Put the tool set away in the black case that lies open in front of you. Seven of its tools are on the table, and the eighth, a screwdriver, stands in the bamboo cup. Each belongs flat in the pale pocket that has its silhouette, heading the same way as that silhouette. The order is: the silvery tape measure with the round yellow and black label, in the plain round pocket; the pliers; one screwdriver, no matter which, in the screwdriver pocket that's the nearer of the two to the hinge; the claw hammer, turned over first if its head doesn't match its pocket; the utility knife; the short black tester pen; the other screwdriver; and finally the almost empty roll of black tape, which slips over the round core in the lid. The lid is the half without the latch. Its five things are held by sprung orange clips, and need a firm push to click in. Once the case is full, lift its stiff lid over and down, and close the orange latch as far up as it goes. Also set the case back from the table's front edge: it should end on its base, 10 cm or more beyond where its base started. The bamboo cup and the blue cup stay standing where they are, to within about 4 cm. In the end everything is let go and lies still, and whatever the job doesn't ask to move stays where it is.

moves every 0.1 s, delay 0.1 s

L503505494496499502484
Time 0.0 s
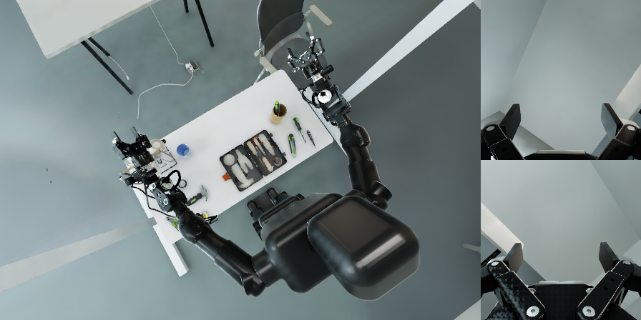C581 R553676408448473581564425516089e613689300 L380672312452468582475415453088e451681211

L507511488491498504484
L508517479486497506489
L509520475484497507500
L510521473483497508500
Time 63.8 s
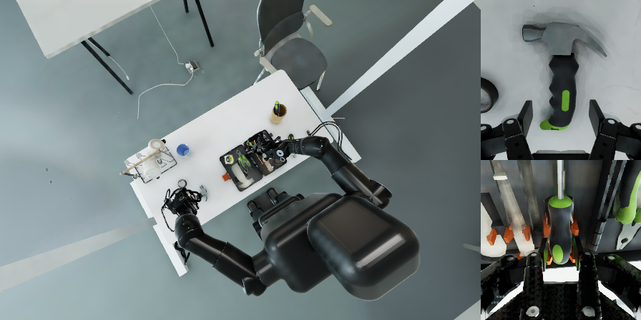C581 R511788317470590531416490447034e572683294 L425784237490599494443500582065e451665216

R504483500 L503522501
R513478503499502499520 L501517499
R523478503497504498520 L502512500
R531483504496506498514 L501506501
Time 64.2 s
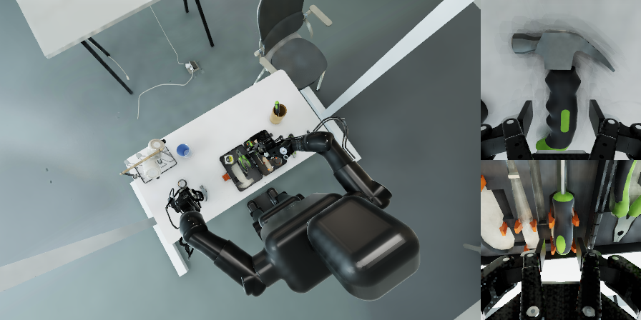C581 R516781316472592529414490450050e576677298 L425791237490599493443500582065e452671217

R535487505496506498500 L501502501
R534491504496506497500e514477509
R534492505497506497500e511476507 L501500501500500500462e504500506
R534492505497505497500 L501500501500500500462e504500506
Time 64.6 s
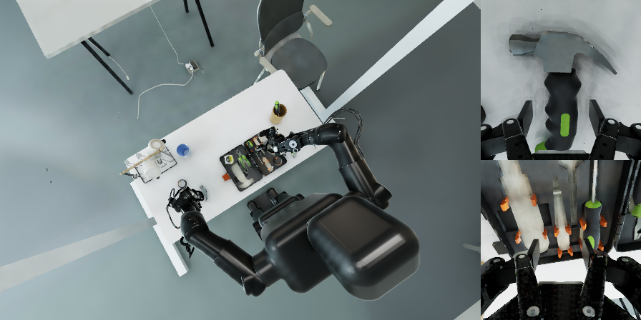C581 R529777317478594525410490458053e584669302 L426792236491599493442500582053e452672217

R536493503496506497500 L499499503500501500474
R537496503496507497500 L500500499499500499483
R538499503496507497500e513484503 L499500499500500500483
R538500504496507496500e510484502 L500500499500500500483
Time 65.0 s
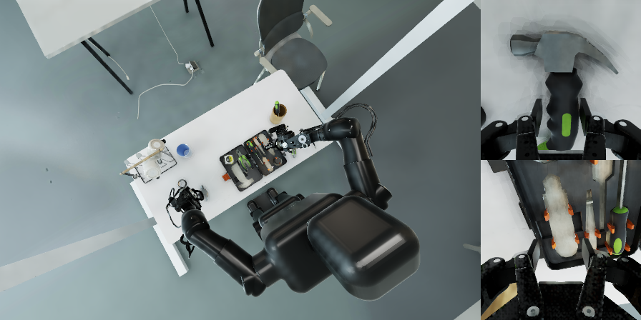C581 R545776317484597520406491468053e591663305 L425791237491599493443500582045e453672218

R535500505497505496500
R536504503497506497500
R538506502496507497500
R537507501496507496500e510495501
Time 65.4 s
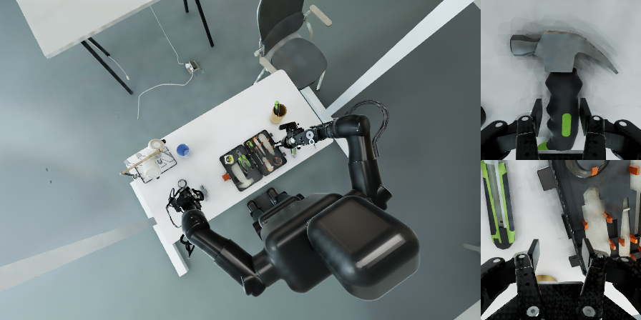C581 R559777318489598516403494476053e596660306 L425791237491599493443500582045e453672218

R533506501497506496500e506495500
R525504501498504497500
R520503501498503498500
R514503500 Le503499505
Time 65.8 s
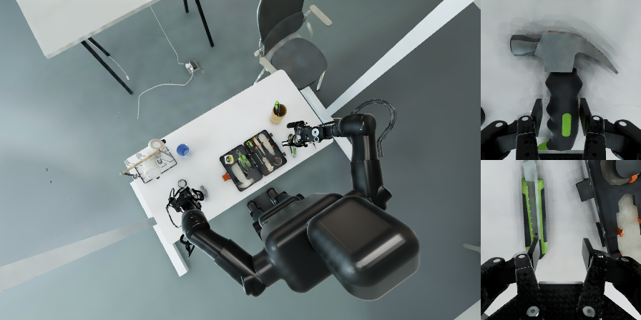C581 R569778318495599513402497483053e600659306 L426791237491599493443501582045e453672219

R512503500499502499500 Le504499505
R512503499
R512503499499502498500e498497500
R510502500e496497500
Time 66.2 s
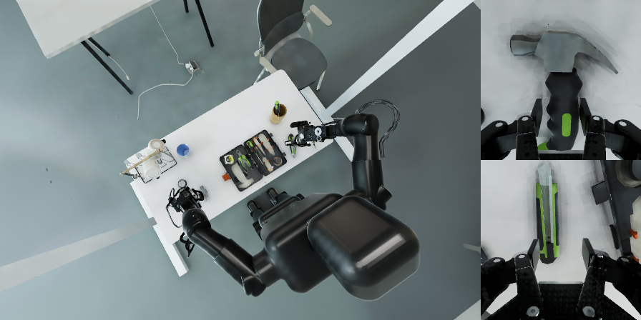C581 R574779317496599512401498486053e602659306 L426791236491599492444501583045e454672220

R506501502499501499500
R507501501
R509502501
R509502500500501499500
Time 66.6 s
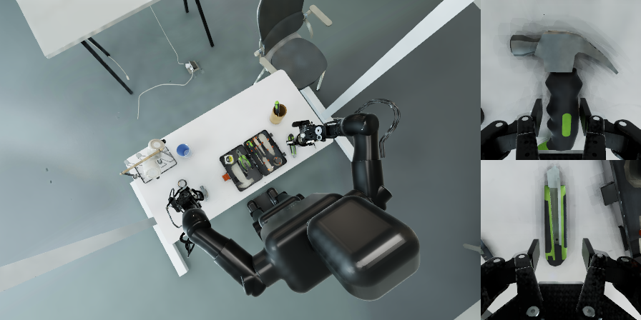C581 R576780318497599511401498487053e601658306 L426791236491599493443501582045e454672220

R505501500
R503501500
R502501500
R502501500
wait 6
R500509499 L500490501
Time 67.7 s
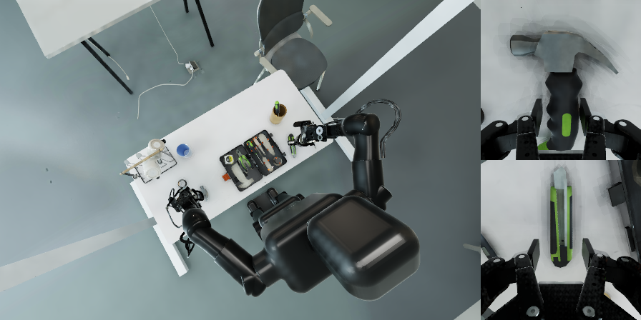C581 R578780318498599511401499488053e602660306 L426791236491599493443501582045e454670220

R500518499 L500479501
R500524498 L500471504500503501490
R499526499 L504469506501506501490
R499521499 L514474511501511499490
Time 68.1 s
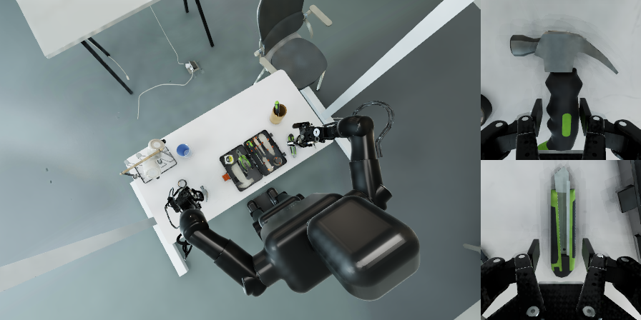C581 R578789318498599511401499488053e600665306 L428782237491599493448501585045e454663221

R499515498 L519480513501515499490
R498508499 L524485515501518499490
R498503499 L527487515501519499490
R498500499499500500464 L529490516501519499490
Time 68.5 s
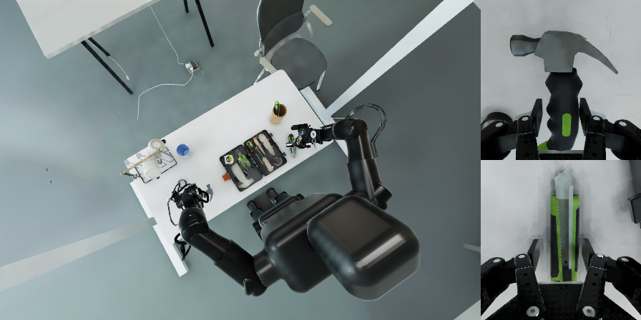C581 R578793318498599511401500488053e599669306 L437776242491600496470501595045e457654223

R498500499499500500464 L529492517501519499490
R498500500500500500475 L531496517500519499490
R498500500500500500484 L532498517501520499490
R498500500500500500484 L533499517501520499490
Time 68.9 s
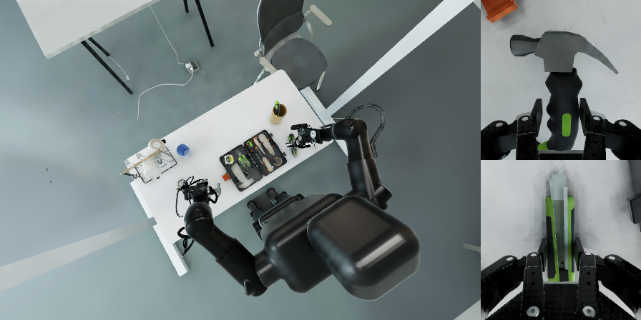C581 R578793318499599510401500488034e598670306 L450774249492600500498500600045e462651228

R498500500500500501484 L532499516500519500490
L533500518501520500490
L533500517501520500490
L532500516501519500490e511501508
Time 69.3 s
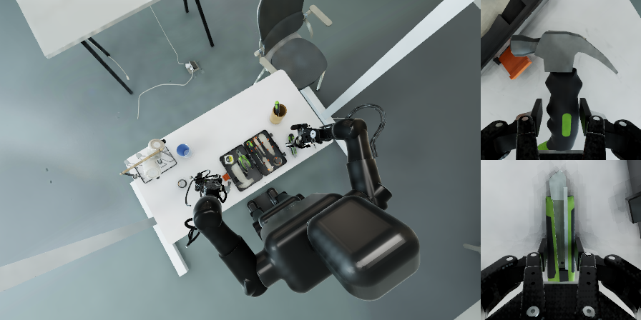C581 R578793318498599510401500488034e598670306 L463775255493600503526499597045e469650233

L533500516501519501490e508502506
L531500515501519501490
L532501514500519500490
L532501516501519501490
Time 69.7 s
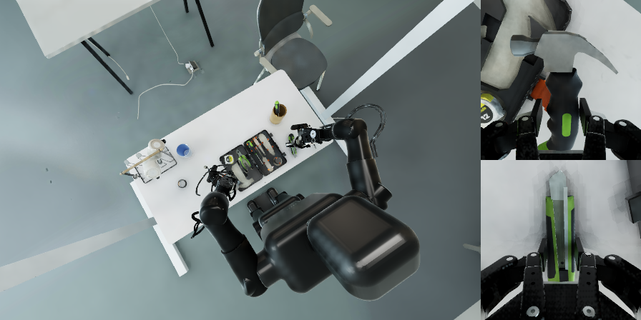C581 R578793318498599510401499488034e599670306 L476775261494600507552498585044e473651236

L533502517501519502490e508508506
L520502510500511501490e496509500
L517506508500508500490
L517509510500510501490
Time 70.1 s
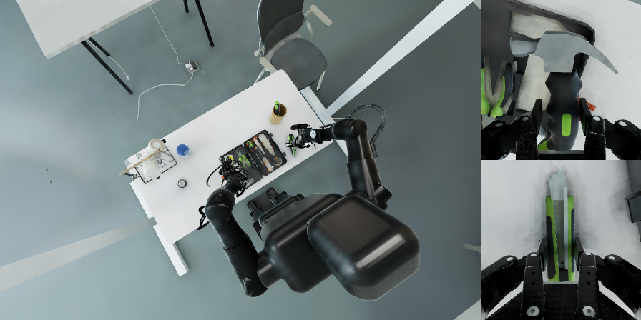C581 R578793318498599510401499488034e599670306 L485776267493599509568498573044e477654239

L522508510501509500490e503515504
L514511505500506501490e497518500
L508514502500503500490
L506514502500503500490
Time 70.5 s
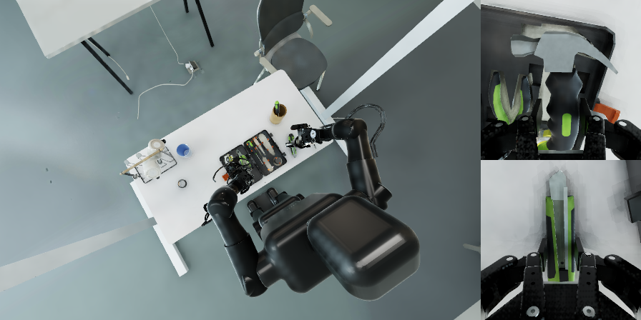C581 R578793318498599510401499488034e599670306 L492780270494599511576498565044e478659240

L506511502
L503506501e495511498
L501506500e492511496
L498507500
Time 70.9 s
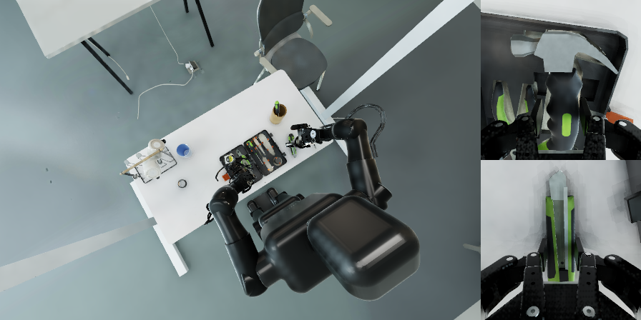C581 R578793318498599510401499488034e599670306 L495783271495599511577497563044e478664240

L497508499
L499508500
L500508499
L500505499
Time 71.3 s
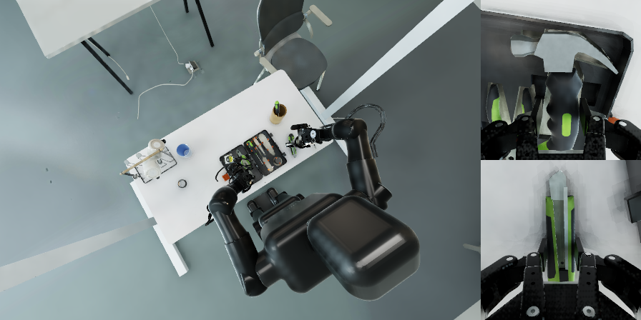C581 R578793318498599510401499488034e599670306 L494786271494599511577497564044e477667239

L499502500e495506497
Le494505497
L498501500
L498500499
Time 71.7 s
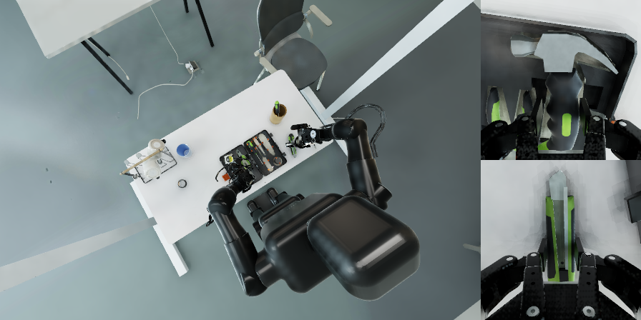C581 R578793318498599510401499488034e599670306 L494787270495599511577497564044e477669239

L498500500
hold
L498500501
L497501501
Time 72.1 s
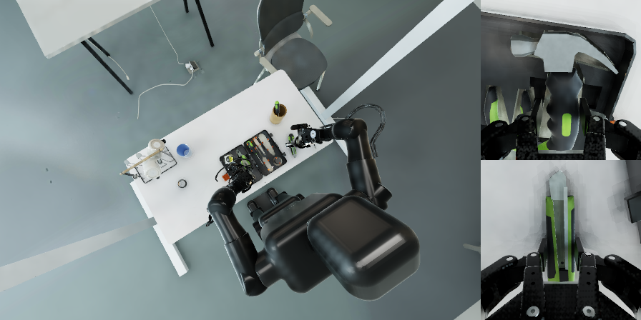C581 R578793318498599510401499488034e599670306 L494787271494599511577497564044e476669239

L498504501
L499506500
L501506499
L502505499
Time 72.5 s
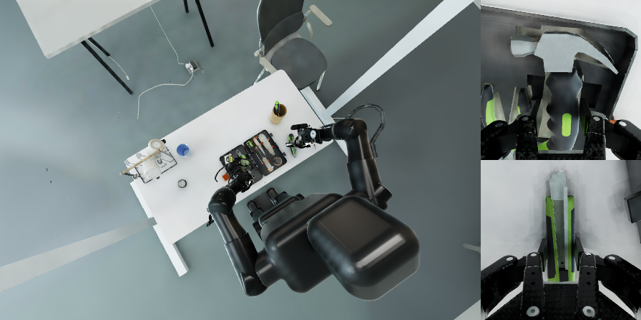C581 R578793318498599510401499488034e599670306 L493789271494599511576498564044e476670239

L501504499
L501504499e496508497
L501503499e496506497
L500502499
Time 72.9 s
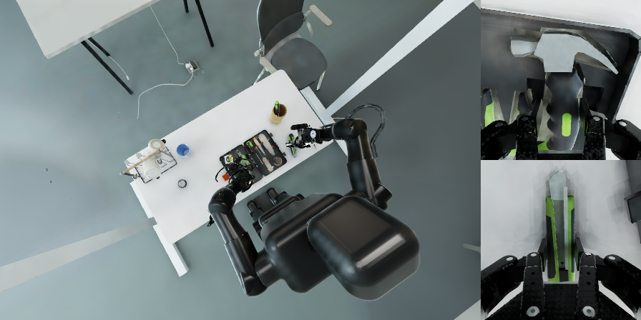C581 R578793318498599510401499488034e599670306 L494790271494599511577497564044e476672238

hold
hold
hold
hold
R500493500 L500501499500501500514
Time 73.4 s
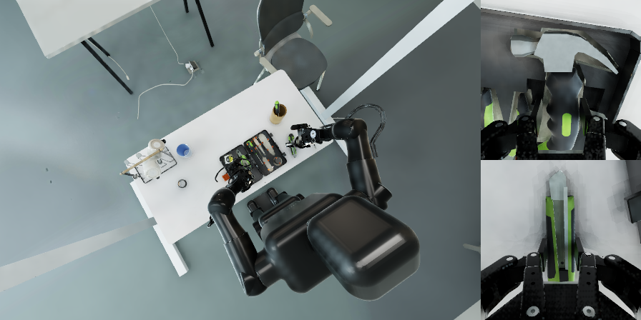C581 R578793318498599510401499488034e599669306 L493790271494599511577497564044e476672238

R500486500 L500500499500501500510
R497480503501499500490 L500500500500500500507
R495477503500498501490
R490476503500497502490 L500491500
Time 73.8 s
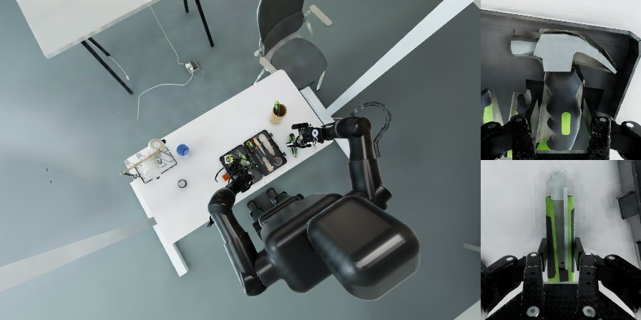C581 R577786317497600509401499486034e600664306 L493790271494599511577498564054e475671238

R488475504500496502490 L500483499
R480479503499492503490 L490477499501500501516
R474483504499490504490 L482476496502500503516
R471489503499490505490 L473480494504500504510
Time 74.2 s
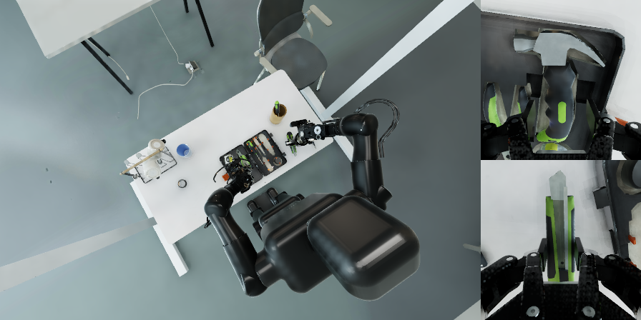C581 R570778317493600507403495476034e600658306 L490782269493599511577498564068e472665237

R471493503499490505490 L468485491505500504500
R478497502499493503490 L472490491504499503500
R479498503500494503490 L472492491503499503500
R477499502500492504490 L468492490504500504500
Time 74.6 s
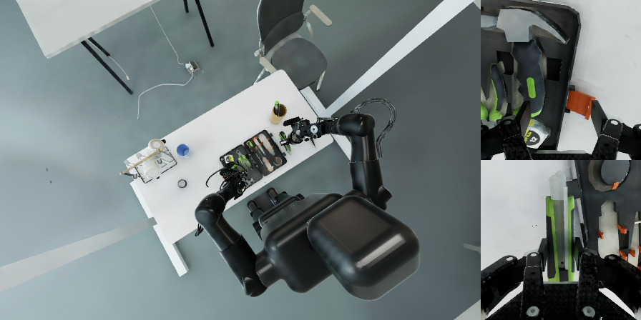C581 R561776318487599504407489465034e596658305 L479778266488598517577498563069e466659233

R476500501499492504490 L466492490504499504500
R477502501499493503490 L467493489504499504500
R477503502500494503490 L466494489505499504500
R477503501500494503490 L467494488504499504500
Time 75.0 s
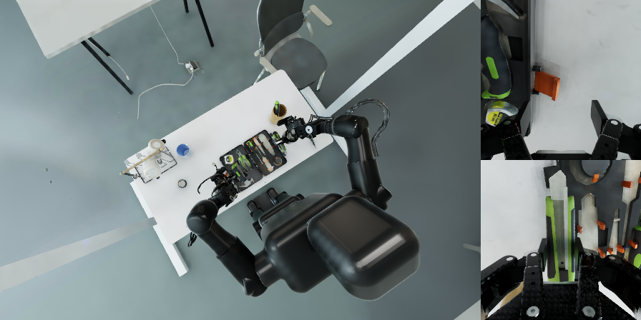C581 R552776319482598501412484456034e592660305 L465775262482596523577499564069e461656227

R479504501500495502490 L467495489504499504500
R480506501500496502490 L466496489505500504500
R481507501500496502490 L467497488504499504500
R484507500500497502490 L467498487503499504500
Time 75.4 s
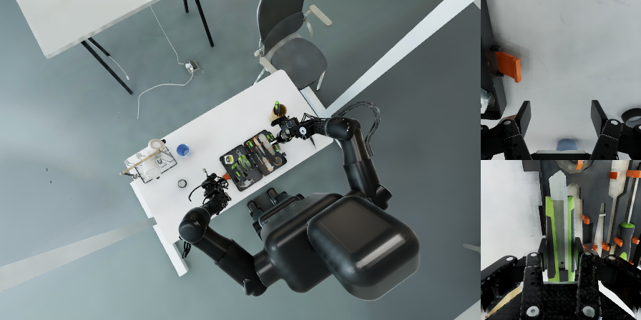C581 R544779319479598499415481451034e588664304 L451774257476593529577500564069e456654222

R486507500 L467499488504500504500
R487507500500498501490 L466499487504499504500
R489507500 L468499487504499503500
R492506500 L472499489504499503500
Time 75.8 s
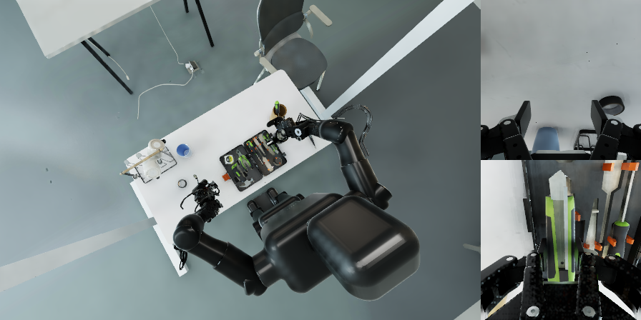C581 R539781320478597499416480449034e584668303 L438773253472589535577500564069e452654216

R494505500 L476500490503499503500
R495504500 L481500492
R496502500 L488500495501499501500
R497501500 L490500497
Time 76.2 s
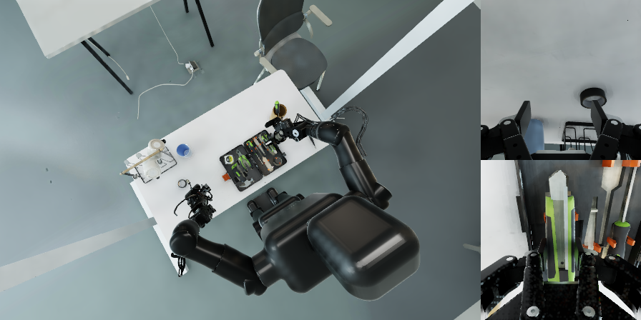C581 R538783320478597499417480449034e583670302 L430773250468587537576500565069e449654213

R498500500 L491500496501500501500
L490500496
L493501496501500501500
R498499500 L493500497
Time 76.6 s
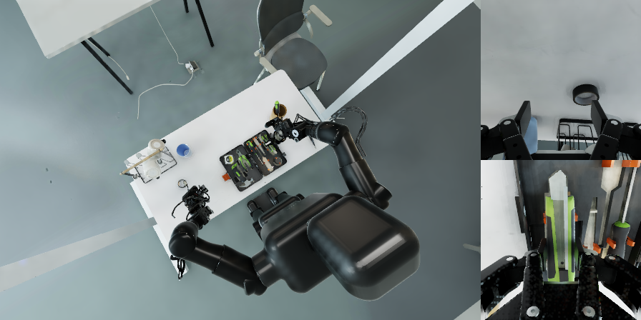C581 R538783319478597499417480449034e583670302 L427772250467586539576500564069e448655211

L493500496501500501500
Re504503501 L492500497
Re504503501 L495501497
R502501500 L498501498
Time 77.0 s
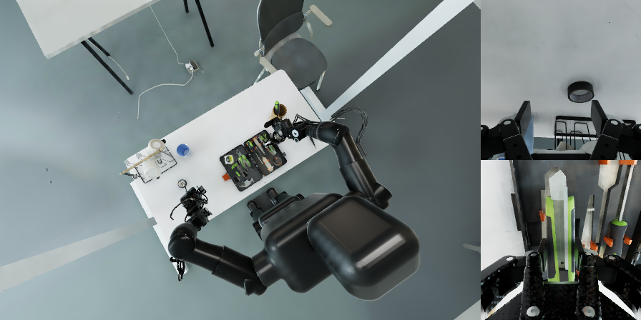C581 R537783319477597499417480448034e583671302 L424772249466586539576500565069e448655210

hold
hold
hold
hold
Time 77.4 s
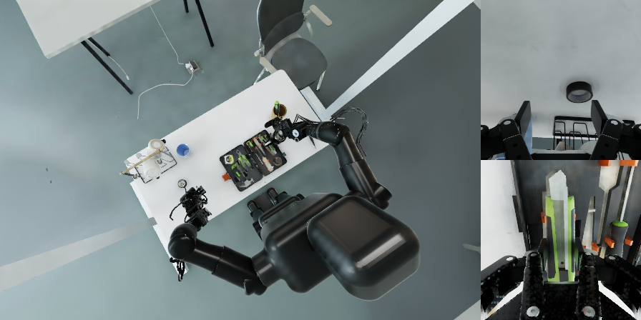C581 R537783319477597499417480449034e584671302 L424773248467586539576500565069e448655210

hold
hold
R500502501
R500504501
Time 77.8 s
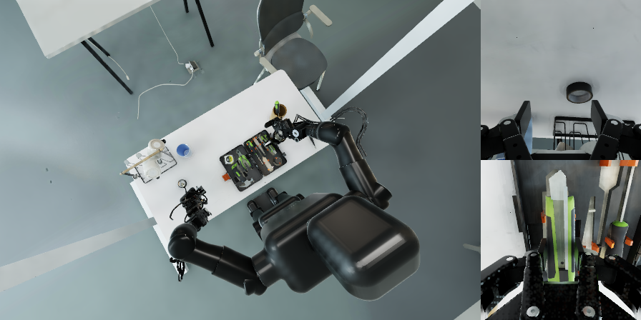C581 R538783320477597499417480449034e584671302 L424773248467586539576500564069e448655210

R499504499
R499504498
R501503500
R503503501
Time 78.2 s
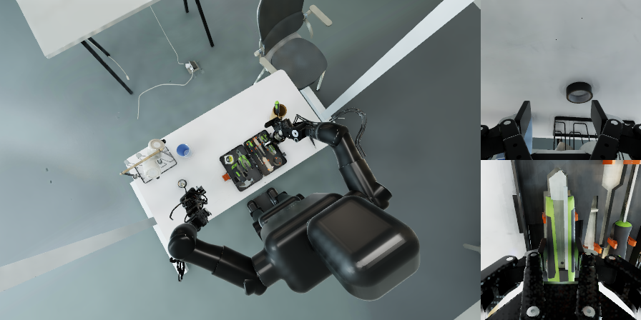C581 R537785320477597499417480449034e583673302 L424773248467586539576500564069e448655210

R503503501502499495490
R502504501504499490490
R499505499504498488490
R499506499503499488490
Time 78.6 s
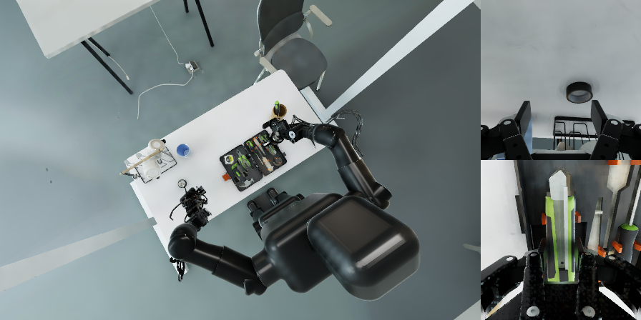C581 R538786320488599502415490448034e579675300 L424773248467586539576500564069e448655210

R499507499501499491490
R500507499500499493490
R500506500500500496490
R499505501
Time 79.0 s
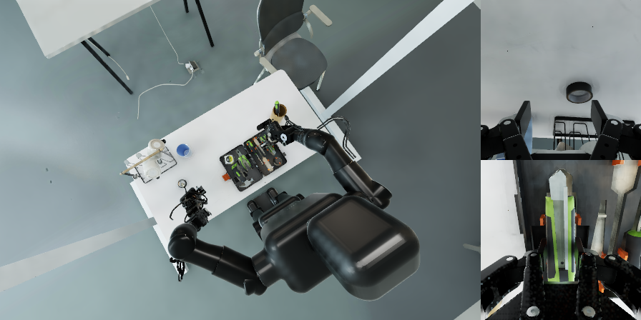C581 R537788320498600502415499447034e573679296 L424773248467586539576500564069e448655210

R499504502
R498503503
R499503502502499501490
R499503502504499502490
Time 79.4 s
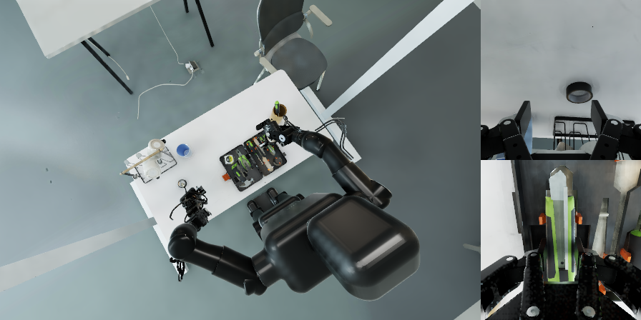C581 R537789321497600503415499447034e573681295 L424773248467586539576500564069e448655210

R501503501505500503490e511496508
R501503501505500503490e512497508
R501502500502501502490
R501502501
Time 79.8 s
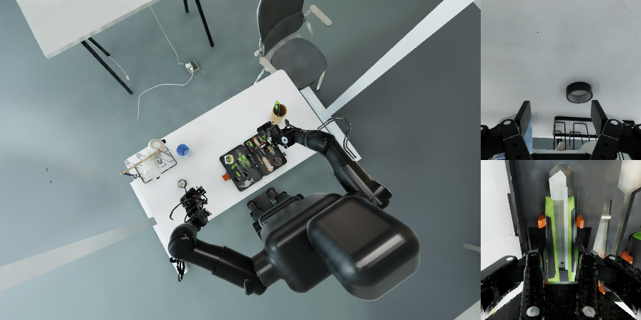C581 R537791321494599508415499447034e575680296 L424773248467586539576500564069e448655210

R501503501
R500503501
R500504501
R500500500
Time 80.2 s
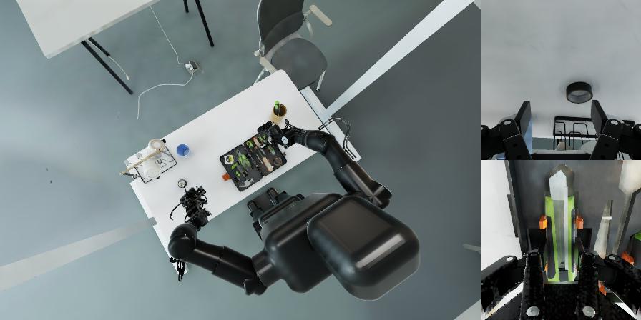C581 R537791321494600508415499447035e575681296 L424773248467586539576500564069e448655210

hold
hold
hold
hold
R499501502500500500514
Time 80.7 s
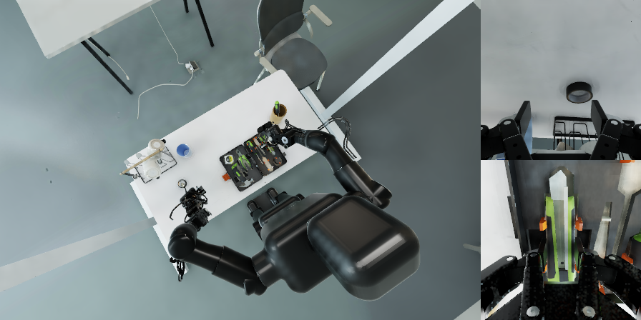C581 R537791320494600508415499447035e575681296 L424773248467586539576500564069e448655210

R499501502500500500508
R499500500501500500505
R500500498
hold
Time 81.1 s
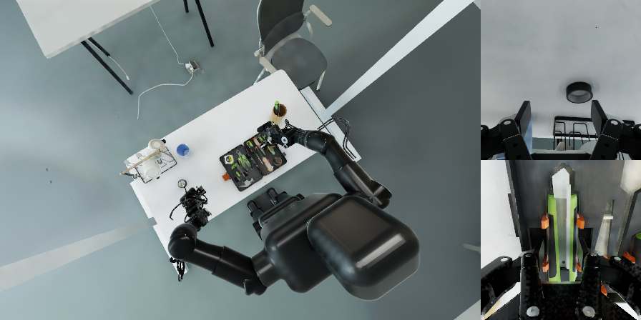C581 R537791320494600508415499447043e575681296 L424773248467586539576500564069e448655210

hold
R500490501
R501480500
R509474505501501501493
